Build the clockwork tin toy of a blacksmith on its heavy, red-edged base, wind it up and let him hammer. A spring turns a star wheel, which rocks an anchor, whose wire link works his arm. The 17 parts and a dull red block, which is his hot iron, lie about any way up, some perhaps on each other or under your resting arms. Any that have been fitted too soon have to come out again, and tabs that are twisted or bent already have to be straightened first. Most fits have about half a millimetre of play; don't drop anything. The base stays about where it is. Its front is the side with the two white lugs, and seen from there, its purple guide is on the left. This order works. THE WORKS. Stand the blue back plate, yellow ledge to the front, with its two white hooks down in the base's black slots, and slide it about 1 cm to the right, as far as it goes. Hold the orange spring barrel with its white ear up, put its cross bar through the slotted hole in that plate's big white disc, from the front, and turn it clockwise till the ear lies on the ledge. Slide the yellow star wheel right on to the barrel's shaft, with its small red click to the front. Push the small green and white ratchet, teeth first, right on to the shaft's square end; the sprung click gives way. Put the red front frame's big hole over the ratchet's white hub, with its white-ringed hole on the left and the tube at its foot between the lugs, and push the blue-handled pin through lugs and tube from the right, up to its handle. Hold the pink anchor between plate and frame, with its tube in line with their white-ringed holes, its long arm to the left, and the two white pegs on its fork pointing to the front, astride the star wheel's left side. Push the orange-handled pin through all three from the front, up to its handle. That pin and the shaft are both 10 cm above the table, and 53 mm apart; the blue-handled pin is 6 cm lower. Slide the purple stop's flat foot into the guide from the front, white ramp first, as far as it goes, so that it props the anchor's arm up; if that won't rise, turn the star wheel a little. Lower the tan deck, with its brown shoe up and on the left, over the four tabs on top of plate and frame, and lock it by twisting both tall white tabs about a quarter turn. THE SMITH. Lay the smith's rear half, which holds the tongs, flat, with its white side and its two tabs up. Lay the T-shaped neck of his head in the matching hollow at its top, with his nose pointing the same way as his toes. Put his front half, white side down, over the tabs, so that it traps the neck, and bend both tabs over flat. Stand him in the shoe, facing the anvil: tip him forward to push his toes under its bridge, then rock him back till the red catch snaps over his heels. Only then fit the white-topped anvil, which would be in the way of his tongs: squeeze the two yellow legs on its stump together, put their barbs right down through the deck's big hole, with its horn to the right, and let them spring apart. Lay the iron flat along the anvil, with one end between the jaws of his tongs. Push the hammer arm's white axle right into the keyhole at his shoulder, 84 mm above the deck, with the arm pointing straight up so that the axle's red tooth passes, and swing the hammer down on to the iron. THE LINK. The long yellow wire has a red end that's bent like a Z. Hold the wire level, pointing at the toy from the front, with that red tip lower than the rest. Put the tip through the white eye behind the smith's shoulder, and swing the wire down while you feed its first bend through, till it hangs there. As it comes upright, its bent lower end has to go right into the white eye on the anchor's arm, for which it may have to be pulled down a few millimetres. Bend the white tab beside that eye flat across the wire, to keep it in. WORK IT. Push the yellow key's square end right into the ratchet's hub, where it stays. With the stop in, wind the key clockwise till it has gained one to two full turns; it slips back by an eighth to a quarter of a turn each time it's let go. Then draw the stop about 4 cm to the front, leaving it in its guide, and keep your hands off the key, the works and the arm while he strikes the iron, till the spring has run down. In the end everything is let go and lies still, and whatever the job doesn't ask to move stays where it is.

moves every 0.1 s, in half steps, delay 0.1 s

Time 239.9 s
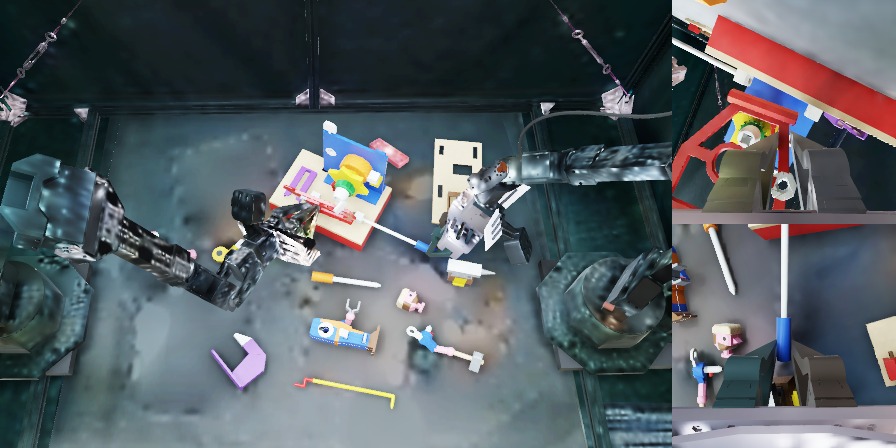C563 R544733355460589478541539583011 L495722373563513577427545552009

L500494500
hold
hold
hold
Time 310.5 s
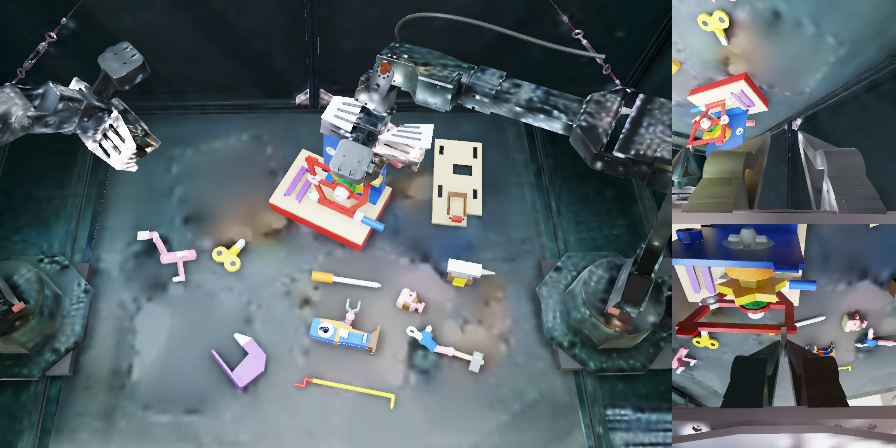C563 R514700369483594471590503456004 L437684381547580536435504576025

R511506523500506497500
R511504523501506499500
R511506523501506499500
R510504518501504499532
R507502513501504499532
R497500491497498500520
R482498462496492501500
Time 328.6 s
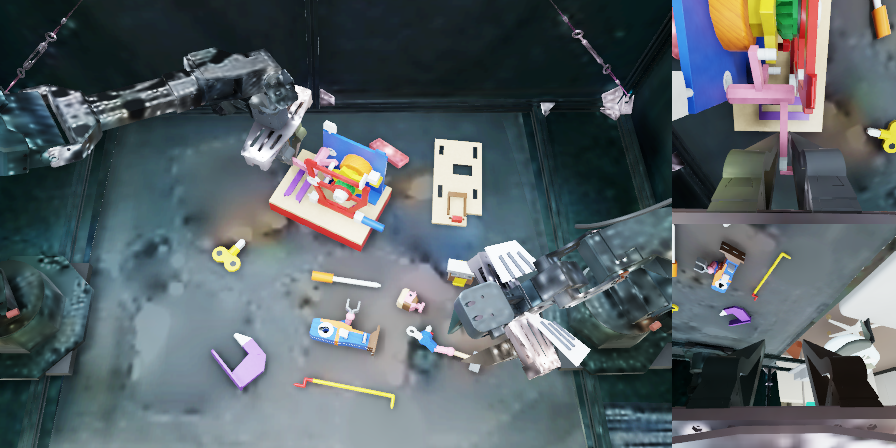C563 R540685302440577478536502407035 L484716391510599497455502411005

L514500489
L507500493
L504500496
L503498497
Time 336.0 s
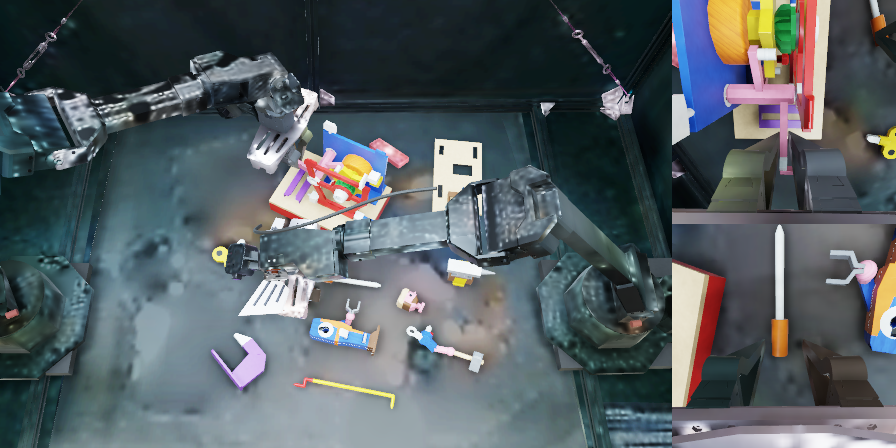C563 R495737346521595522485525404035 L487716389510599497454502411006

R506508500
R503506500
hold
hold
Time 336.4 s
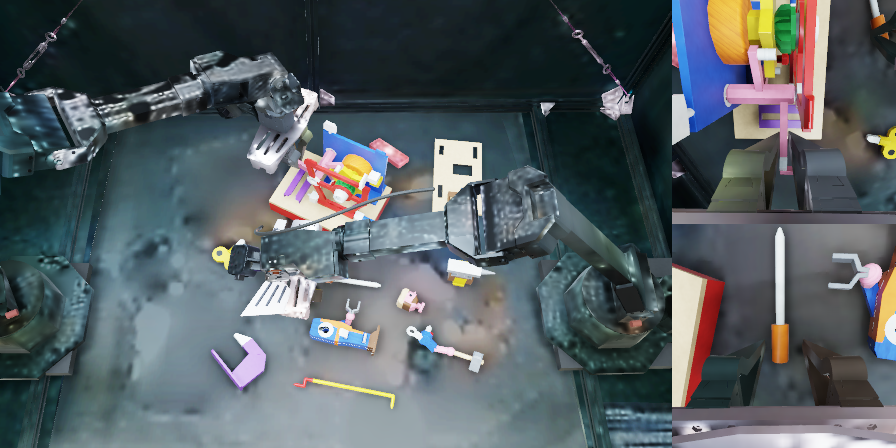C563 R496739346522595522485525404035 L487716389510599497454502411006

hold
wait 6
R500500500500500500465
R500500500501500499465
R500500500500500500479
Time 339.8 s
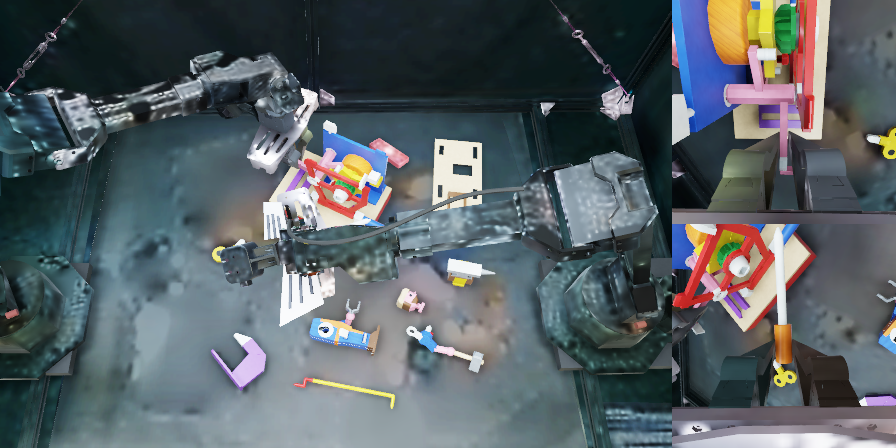C563 R493706349493588547525547415015 L487716389510599497454502411006

R497440491524460507490
R493450493524460507490
R479480501524462507490
R467508507524462507490
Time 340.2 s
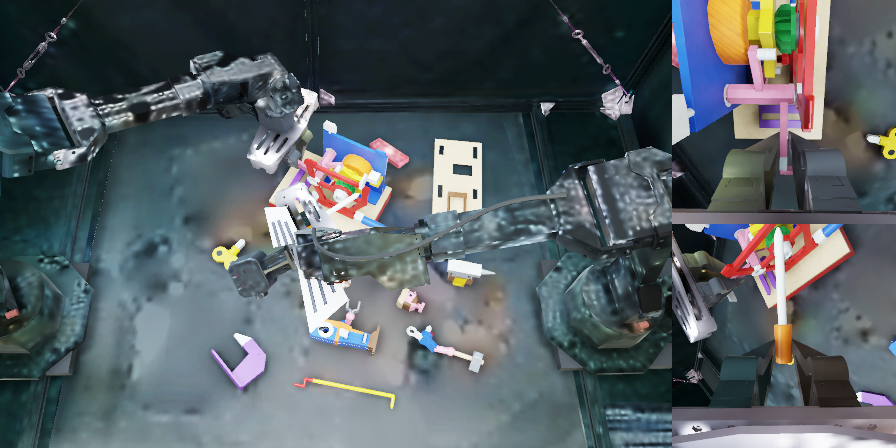C563 R491695349476580555543560432015 L487716389510599497454502411006

R460538508523462506490
R458556508520462503490
R466554505516472499490
R473564504513474496490
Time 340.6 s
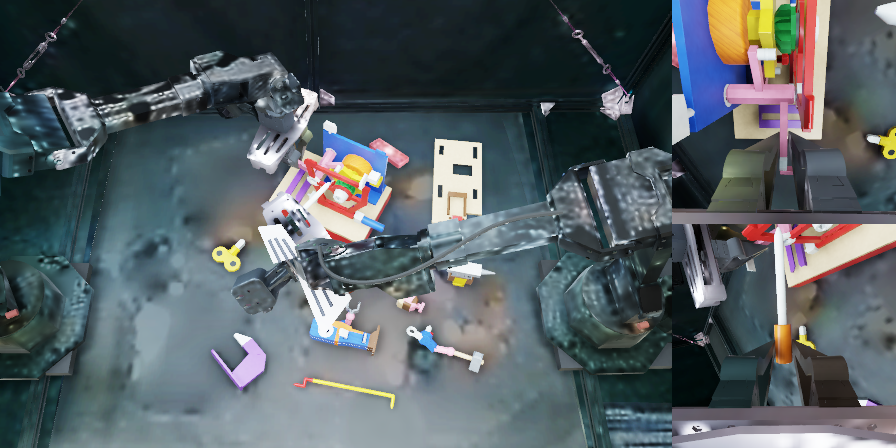C563 R483700350460571557552569450015 L487716389510599497454502411006

R479562507510476496490
R483562506509478494490
R487554504507482496490
R494540503504488496490
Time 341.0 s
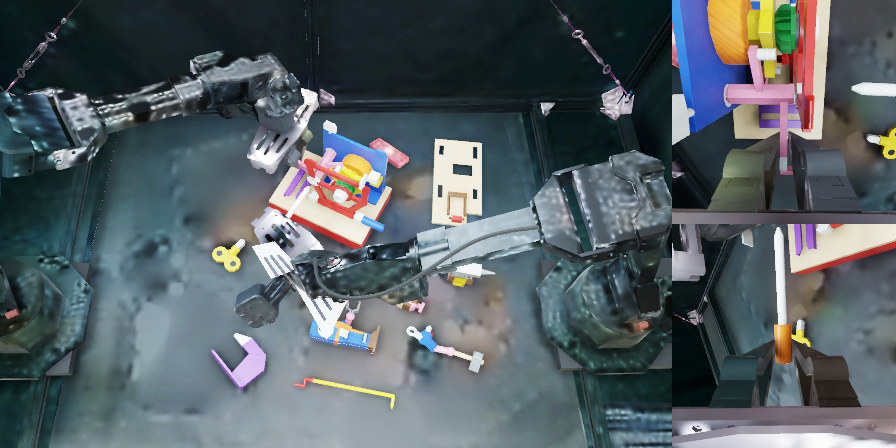C563 R479708350452568555559571462015 L487716389510599497454502411006

R503532509503492497490
R508526514
R511526517501498496490
R513526518
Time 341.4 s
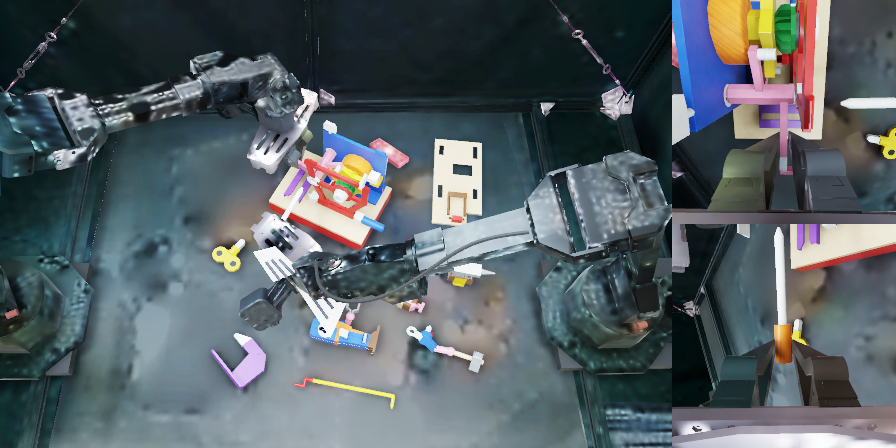C563 R478712352450568554561572466015 L487716389510599497454502411006

R513524516501496496490
R514526514
R513524513
R510516510
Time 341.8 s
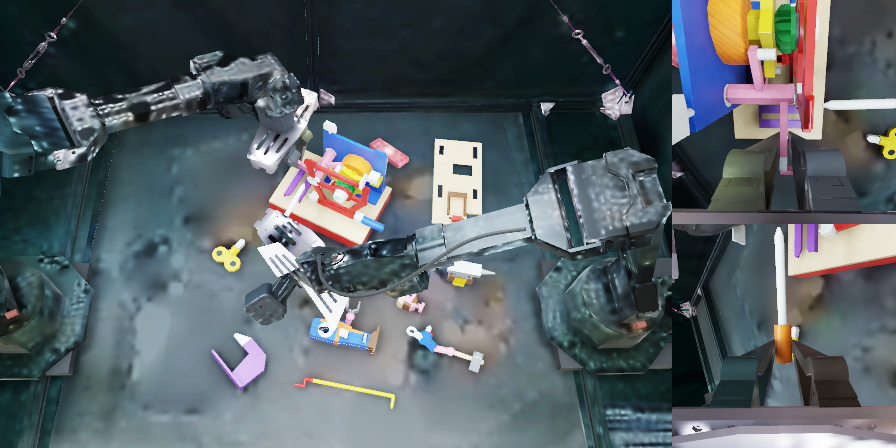C563 R479714354450568554562572467015 L487716389510599497454502411006

R508512503
R507512501
R508512500
R508512500
R508512500
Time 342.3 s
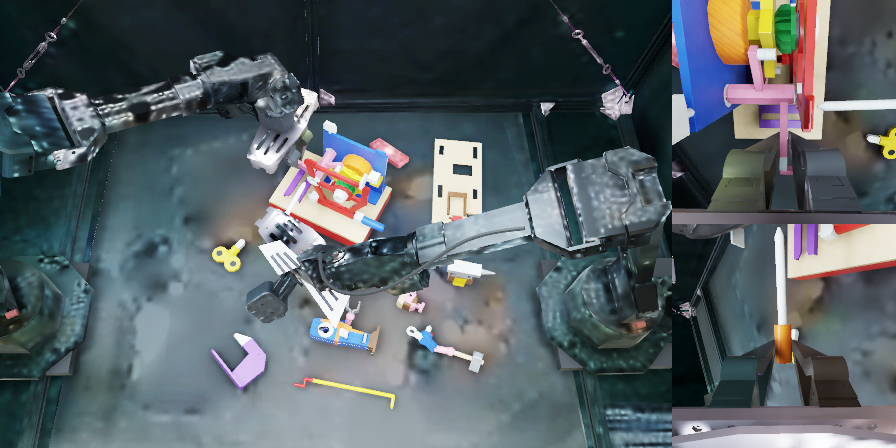C563 R479715355450568554562571467015 L487716389510599497454502411006

R506508500
R503504500
hold
hold
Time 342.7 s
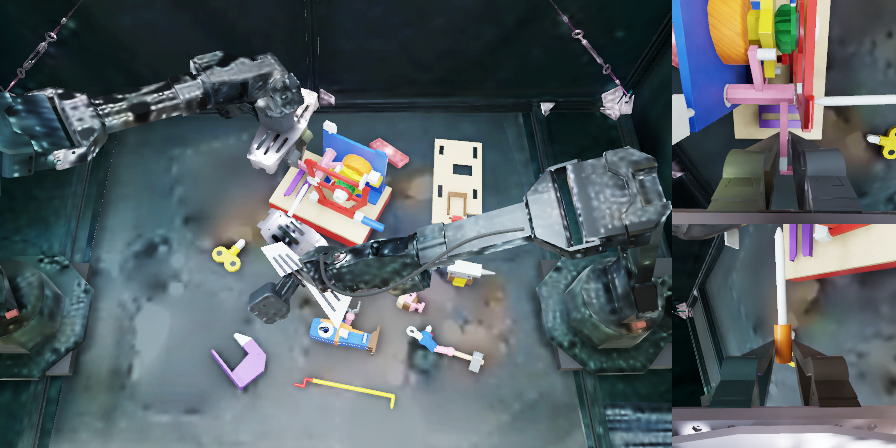C563 R480716355450568553563571467015 L487716389510599497454502411006

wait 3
R501500501497502500490
R504502504493502499490
R503500503494502497490
hold
R497494500
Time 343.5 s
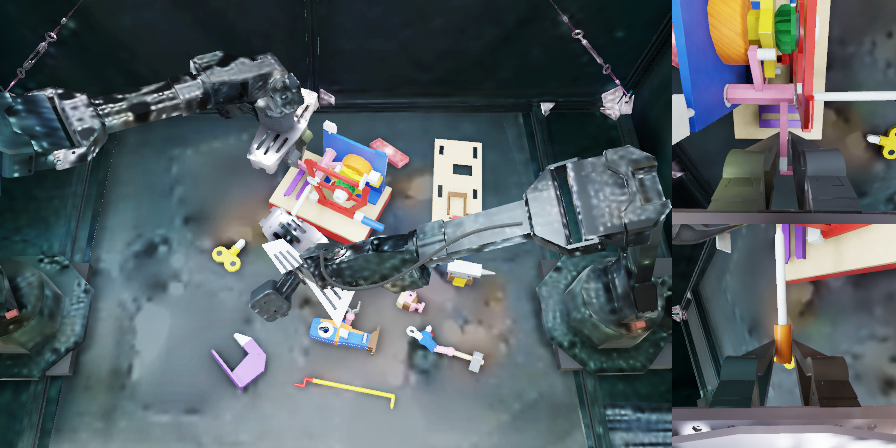C563 R481717356452571552563569465015 L487716389510599497454502411006

R494492497
R494492497
R494490497
R494492497
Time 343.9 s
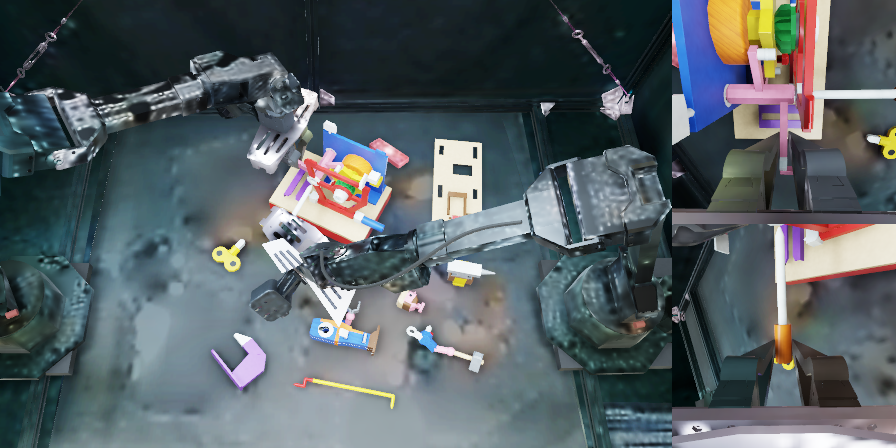C563 R481717356453571552563569464015 L487716389510599497454502411006

R496494499
R499496499
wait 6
R503498503
R503498506
R504498510
R506498511501500501490
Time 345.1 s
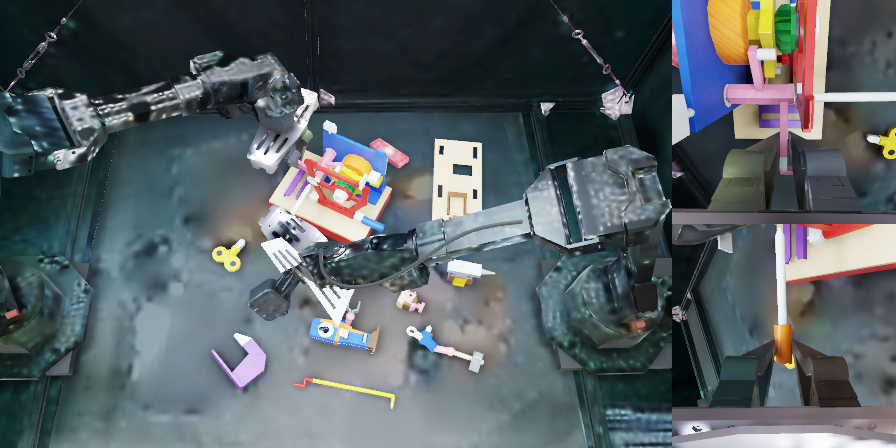C563 R481717356452571552563569465015 L487716389510599497454502411006

R510500516
R511502517
R513502518
R514504517
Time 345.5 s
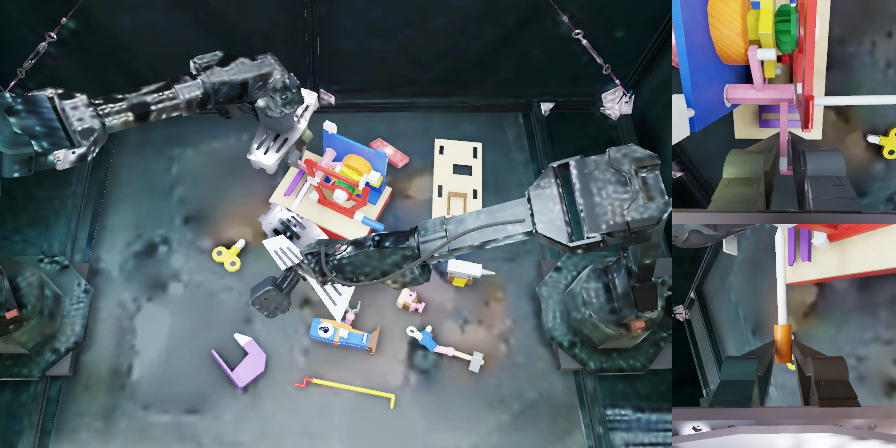C563 R481716357451570552563570466015 L487716389510599497454502411006

R514504517
R514506517
R511504514
R511504514
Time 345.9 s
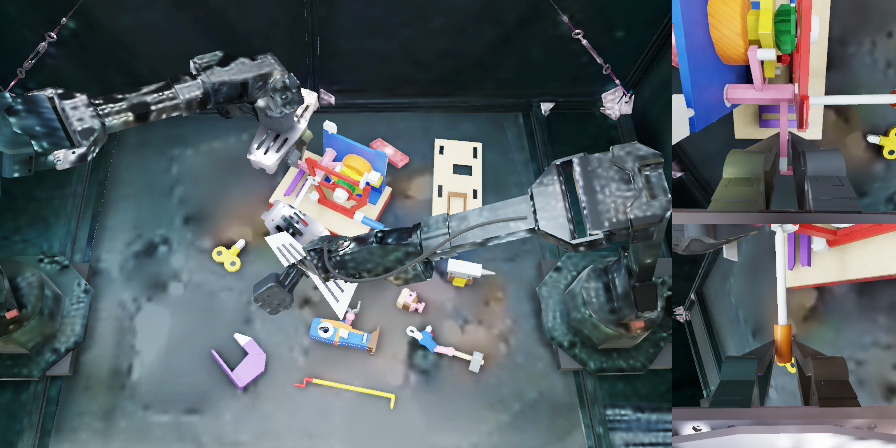C563 R482716358451570552563570466015 L487716389510599497454502411006

R511504514
R510504513
R510504516
R510504513
R508504514
R504502510
R503502506
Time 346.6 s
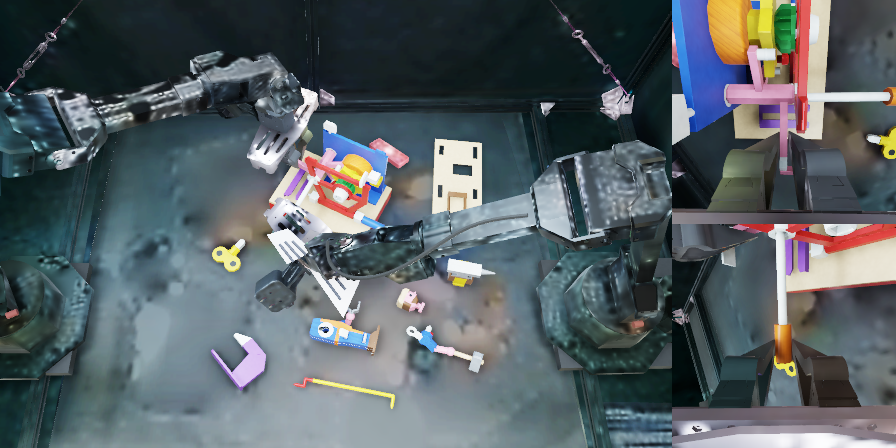C563 R483716359452570552563569465015 L487716390510599497454502411006

hold
hold
hold
hold
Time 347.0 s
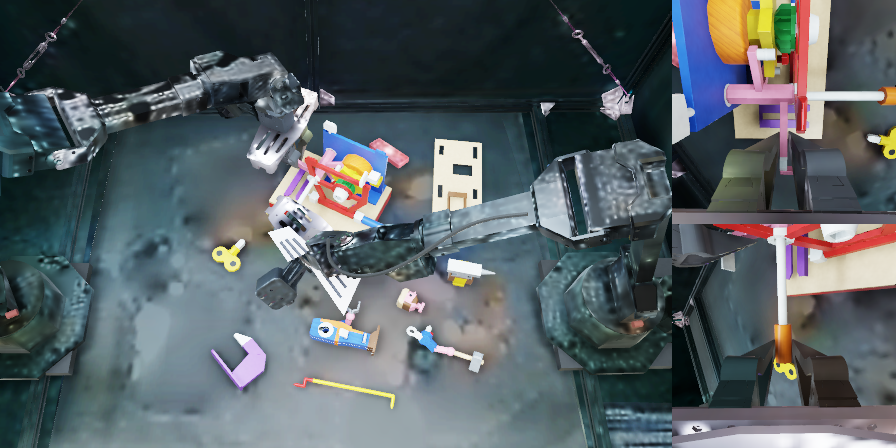C563 R483716360452570553563569465015 L487716390510599497454502411006

R497498497
R497498497
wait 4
R500500500
R501500501
R504500504
R504498507
R506498511
R506500511
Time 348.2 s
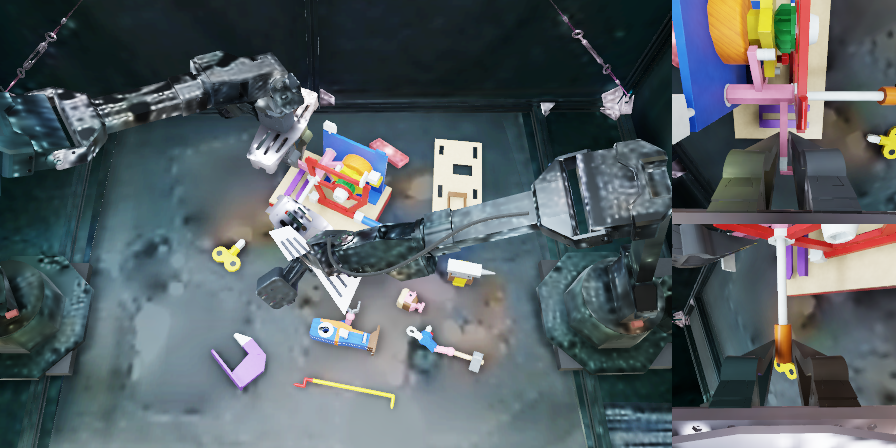C563 R483716360452570552563570465015 L487716389510599497454502411006

R507500513
R508502517
R507500516
R506502514
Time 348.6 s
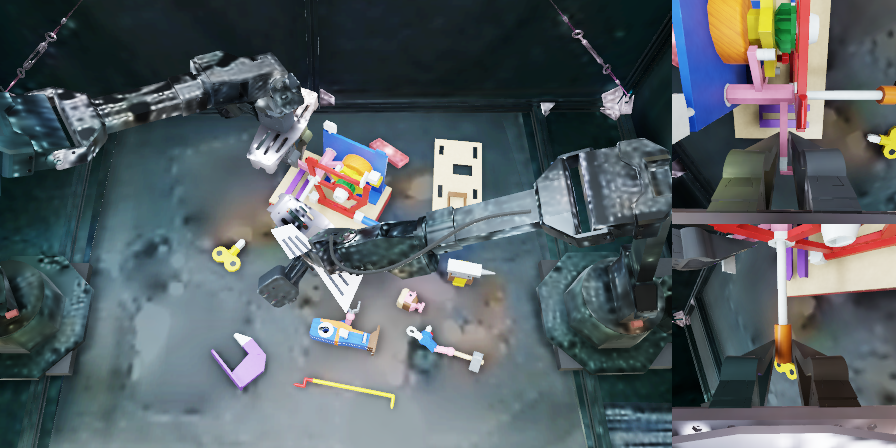C563 R483716360451570552562570465015 L486716390510599498454502411006

R504500513
R507502513
R507502513
R507502513
R504502510
hold
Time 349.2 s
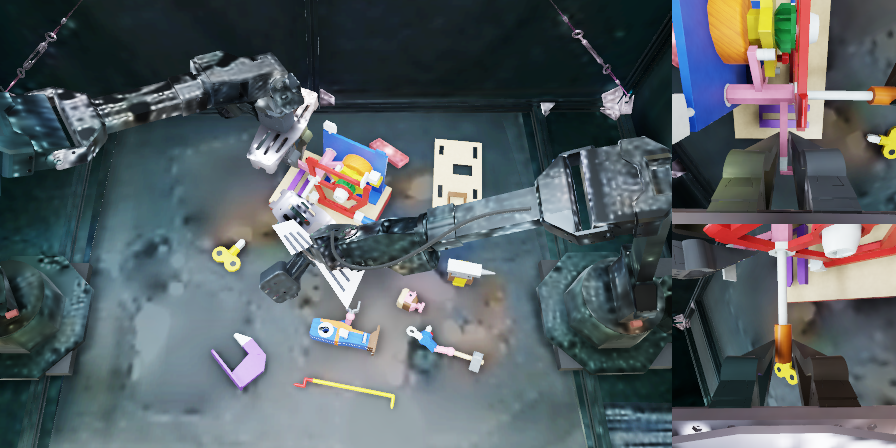C563 R484716363452570553562570464015 L487716390510599497454502411006

R499500496
R499500496
R499500496
R499500496
R499500496
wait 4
L500500500500500500514
L500500500500500500509
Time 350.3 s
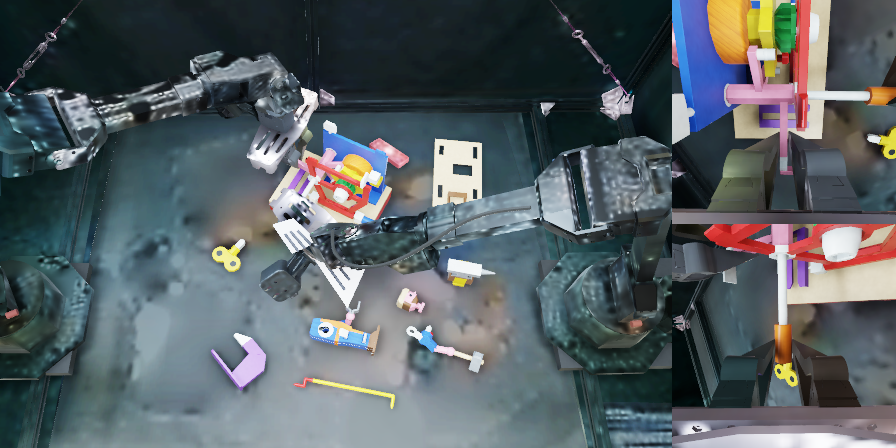C563 R484716363452570553563569465015 L487716389510599497454502411008

L499500501500500500505
hold
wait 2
R501500504504500507490
R506500509507500513490
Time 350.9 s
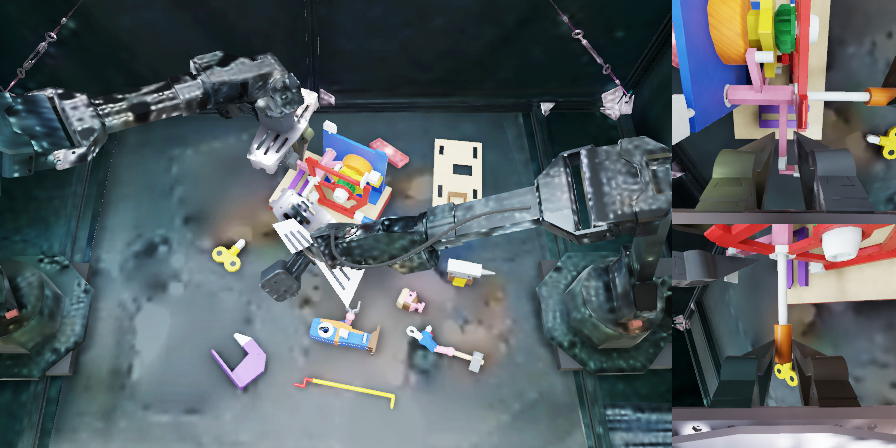C563 R484716363452570553563570465015 L487716389510599497454502411015

R506500509506500509490
R507500510497498491490
R507500510489498477490
R506496517492504491490
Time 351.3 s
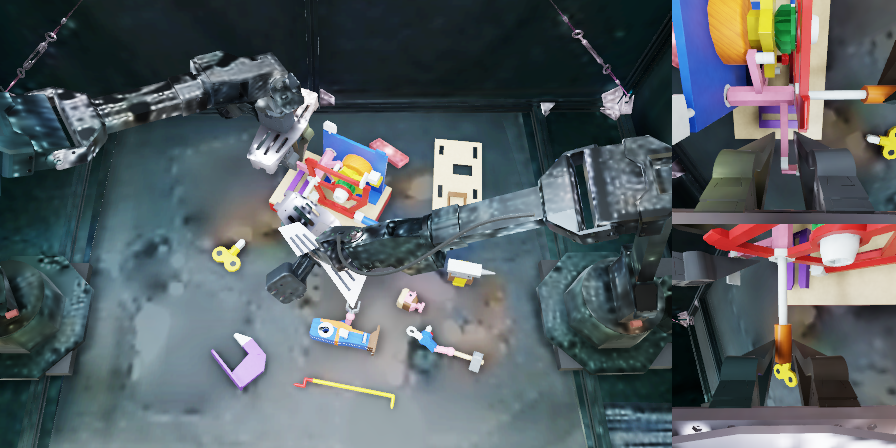C563 R485717363451569552564570468015 L487716389510599497454502411015

R505494523497508508490
R504496521500506511490
R506500517
R506500517
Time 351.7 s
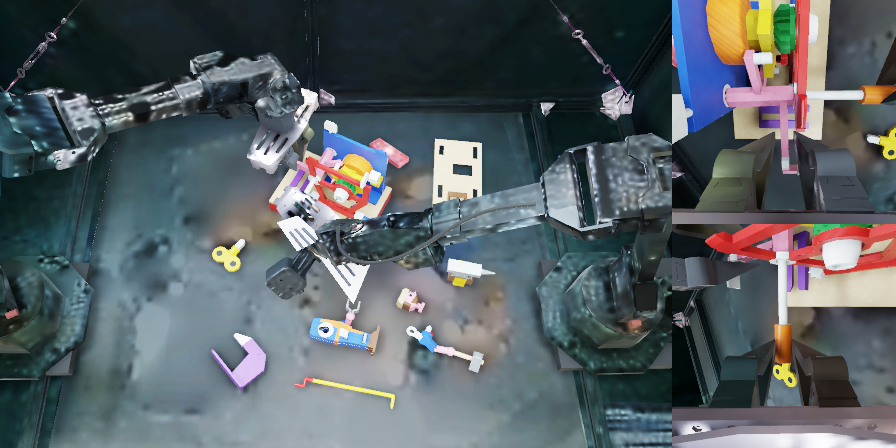C563 R486716364450570551563570466015 L487716389510599497454502411015

R506500514
R504500513
R504500513
R503500511
R503500509
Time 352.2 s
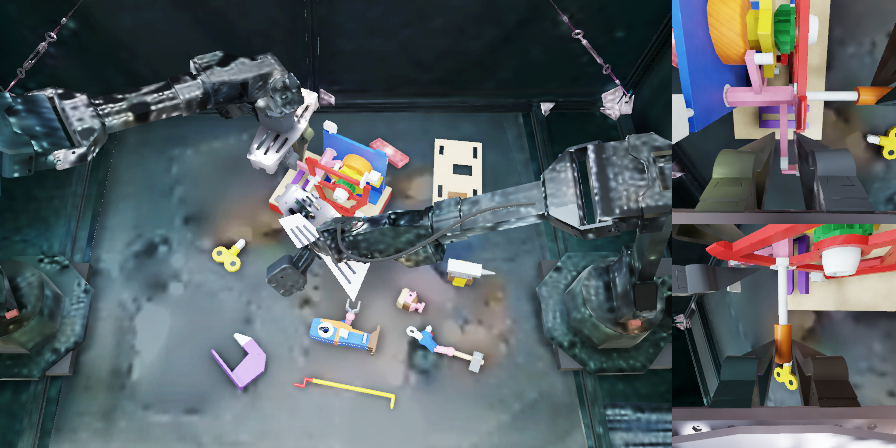C563 R486716365451570552563570466015 L487716389510599497454502411015

hold
hold
hold
R503500503504500507490
R506500511508502514490
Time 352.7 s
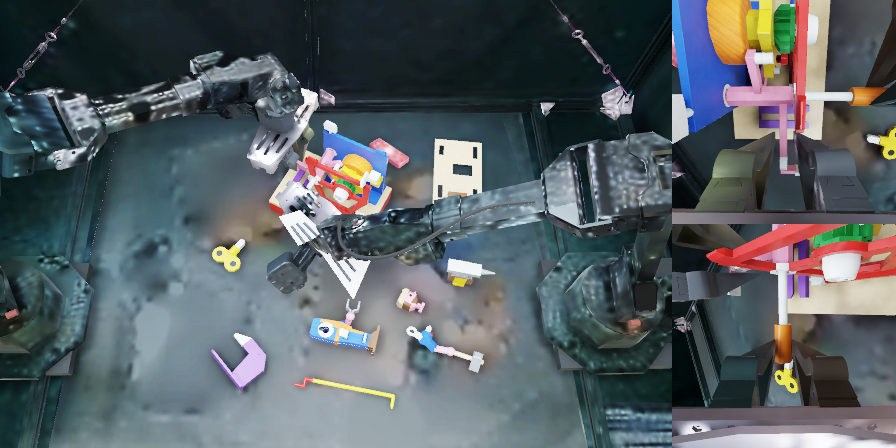C563 R486716366450569552562571465015 L487716389510599497454502411015

R507502513504500504490
R507502513499498490490
R510502516492500480490
R504498516486502480490
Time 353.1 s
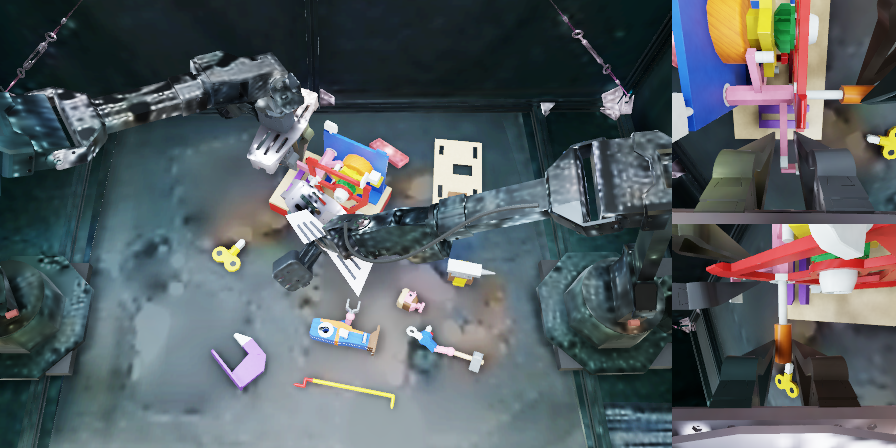C563 R488716368450569553563571467015 L487716389510599497454502411015

R503498514493504496490
R501500513501504513490
R499500504504500513490
R499502499504496504490
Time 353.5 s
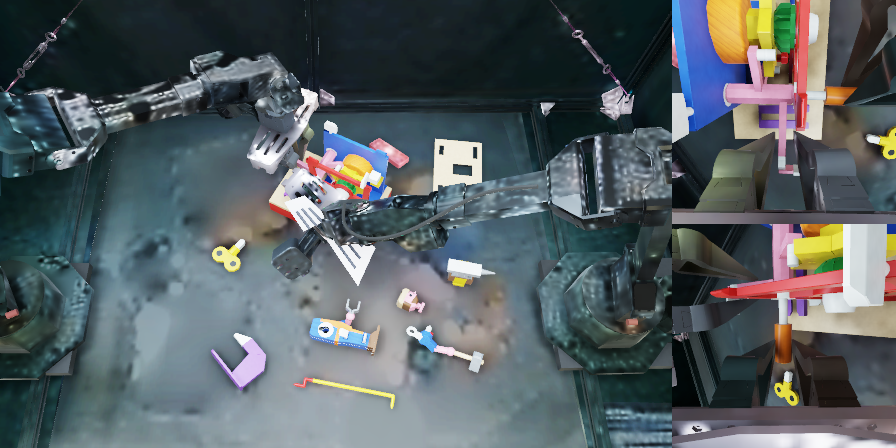C563 R489716371452571552563569464015 L487716389510599497454502411015

hold
hold
hold
hold
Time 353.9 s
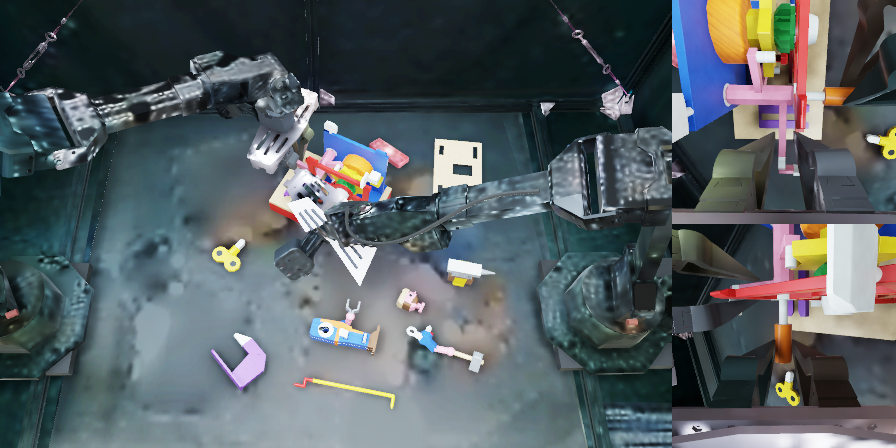C563 R489716371451570553562570465015 L487716389510599497454502411015

hold
R500500500
R503500503
R504500507
R506500511
R507500513
R507500513
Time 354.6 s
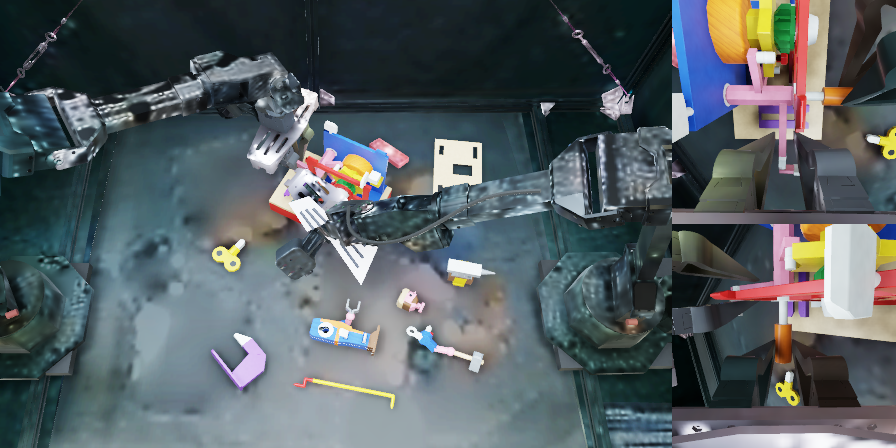C563 R489716371451570552562570465015 L487716389510599497454502411015

R507502513
R507502513
R506500511
R504500507
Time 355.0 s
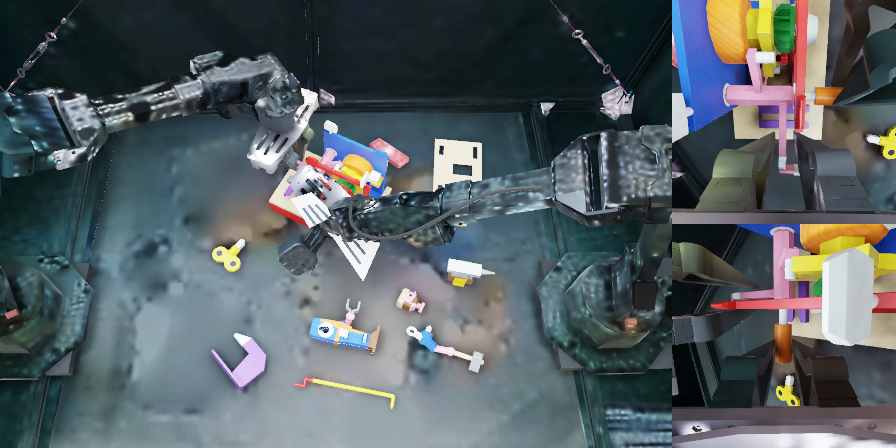C563 R490716373451569552562570465015 L487716389510599497454502411015

R503500506
R503500503
R503500503
R503500503
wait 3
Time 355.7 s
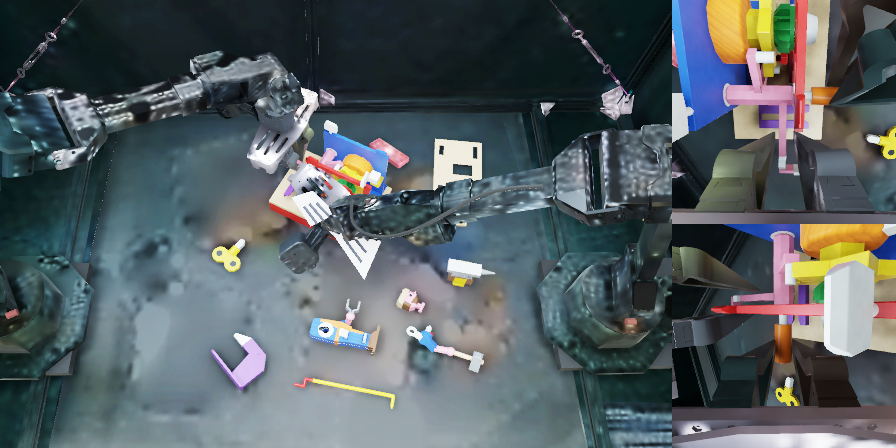C563 R490716374451570552562570465015 L487716389510599497454502411015

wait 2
R503500506504500507490
R504500510508500514490
R504500513503500503490
R506502511494500486490
R503500511487502479490
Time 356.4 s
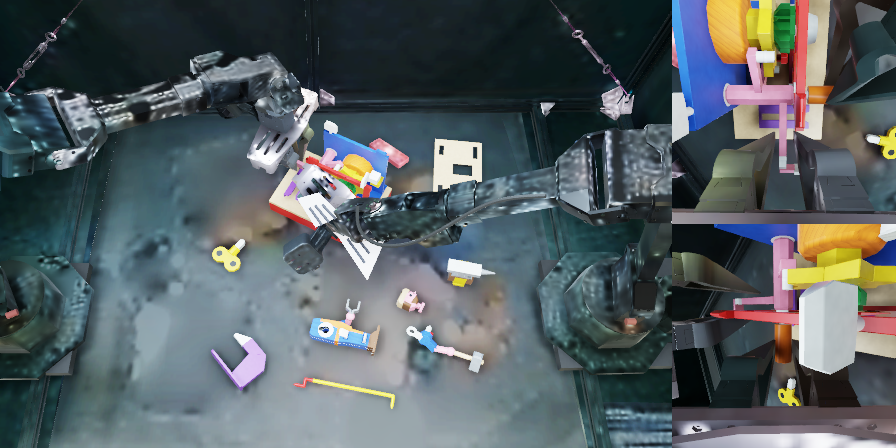C563 R491716374449567553561572468015 L487716389510599497454502411015

R500498511483504477490
R500500511486506480490
R501500513489506486490
R500500514499506504490
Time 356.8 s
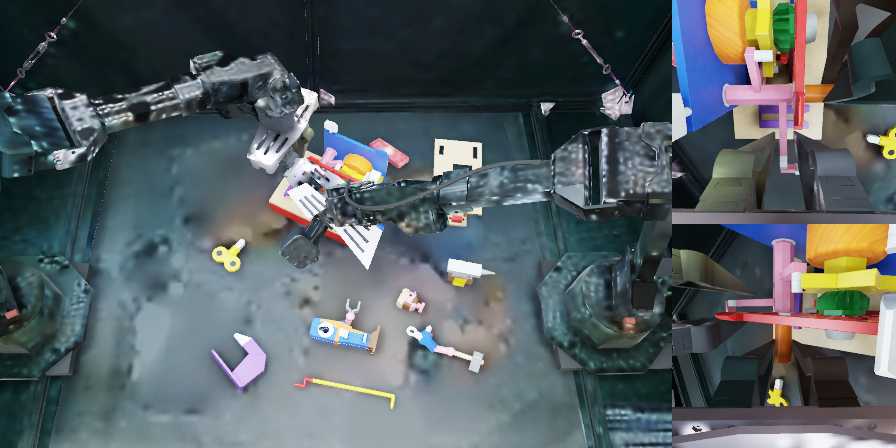C563 R491716374458577547571561464014 L487716389510599497454502411015

R500500514507506518490
R501500513507506516490
R504500510506502506490
R503500509
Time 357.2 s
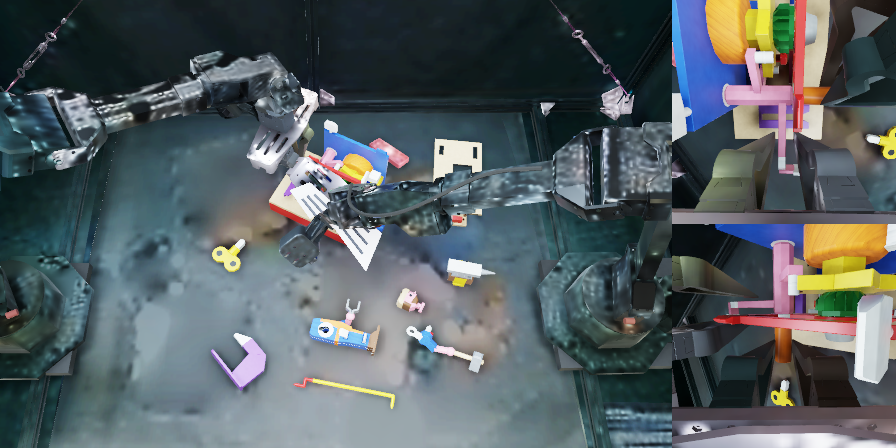C563 R491716375454574549566565464014 L487716389510599497454502411015

R503500509
R500498506
R501498504
R501498504
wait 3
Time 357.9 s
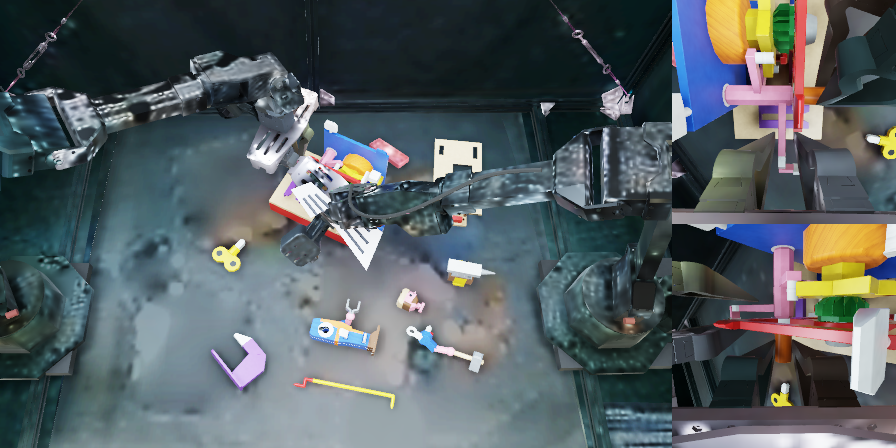C563 R492716376454573551566566464014 L487716389510599497454502411015

R501498504506500511490
R503500509511500520490
R504500510507500510490
R506500511500500494490
R507502513492500480490
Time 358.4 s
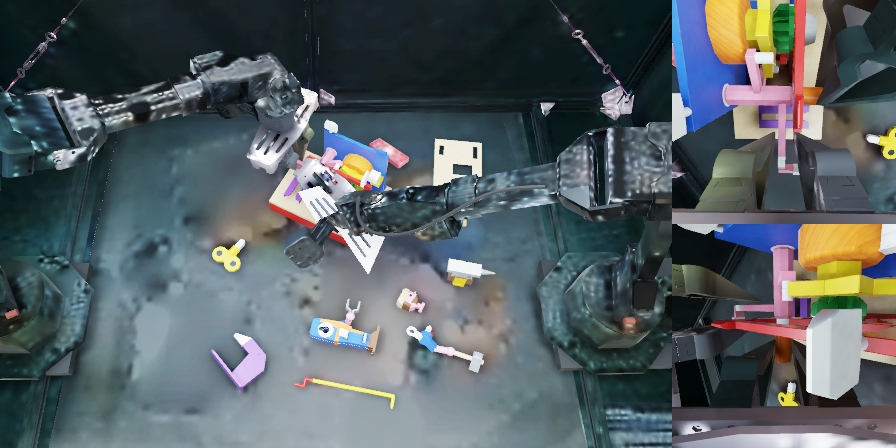C563 R492716376449568552561572467014 L487716389510599497454502411015

R504500516486504477490
R503500517486506480490
R504502518489506483490
R504500518499506501490
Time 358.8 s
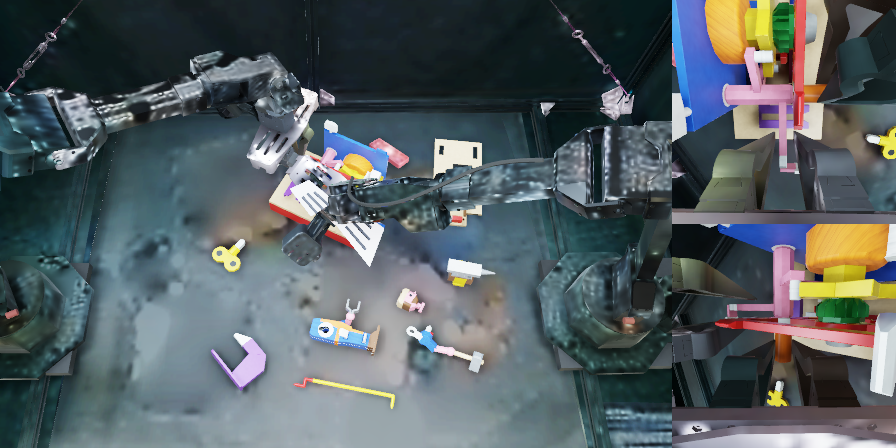C563 R492716375457577547571561464014 L487716389510599497454502411015

R504500518508508517490
R506500520508506514490
R506500517506502506490
R507500516
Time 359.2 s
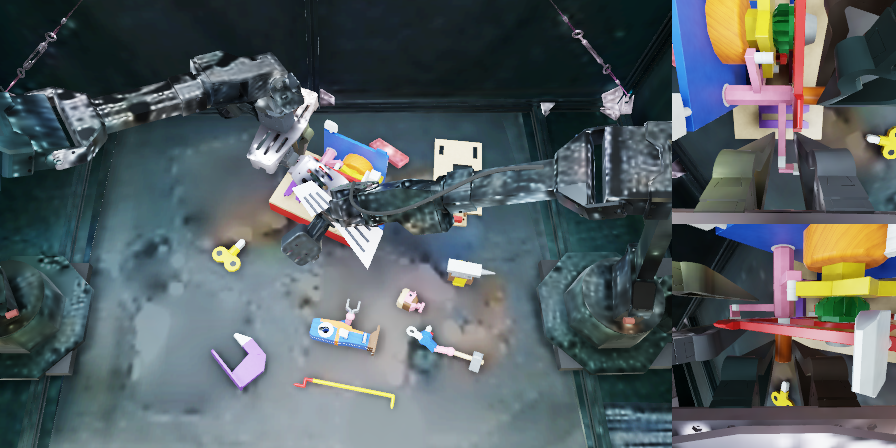C563 R492716376453573549566566464014 L487716389510599497454502411015

R508502517
R507502516
R507500516
R507502516
